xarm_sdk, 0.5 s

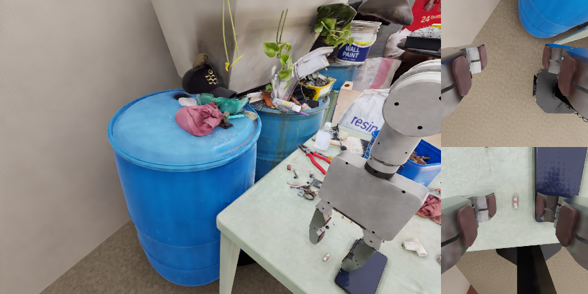R 363 -294 38, 2 1 -100, -80 -60 -2, 75. L 267 511 272, 30 -2 -96, 0 -100 2, 102. Base. Camera 56 -1 578, 83 0 -56, 0 -100 0
right.set_servo_cartesian([363.0, -293.8, 37.5, -179.0, -0.2, -53.3])
right.set_gripper_position(630)
left.set_servo_cartesian([266.9, 510.7, 271.6, 179.0, -17.2, 0.5])
left.set_gripper_position(850)
base.move(0.0, 0.0, 0.0)

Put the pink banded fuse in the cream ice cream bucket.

right.set_servo_cartesian([360.9, -288.4, 29.8, -179.4, -0.1, -52.1])
right.set_gripper_position(497)
left.set_servo_cartesian([267.0, 510.6, 271.7, 179.0, -17.2, 0.5])
base.move(0.0, 0.0, 0.2)
